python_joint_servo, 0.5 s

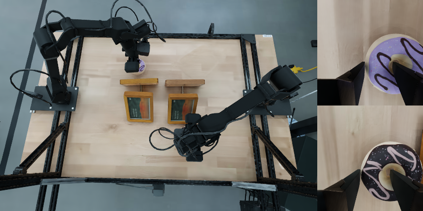R joints 33 111 78 -49 4 32, -190 -127 55, -1 14 -99, 100 -1 -1, 39. L joints 32 112 79 -49 5 31, 188 118 53, 0 -15 -99, -100 0 0, 36. Camera -299 -6 884, 30 1 -95, 2 -100 -1
right.servo_j([0.579, 1.942, 1.358, -0.863, 0.071, 0.551])
right.gripper.move(0.039)
left.servo_j([0.556, 1.953, 1.383, -0.863, 0.080, 0.533])
left.gripper.move(0.036)

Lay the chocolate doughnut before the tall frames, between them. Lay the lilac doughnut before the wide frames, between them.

right.servo_j([0.535, 2.034, 1.494, -0.899, 0.063, 0.502])
right.gripper.move(0.000)
left.servo_j([0.515, 2.040, 1.518, -0.899, 0.074, 0.488])
left.gripper.move(0.000)
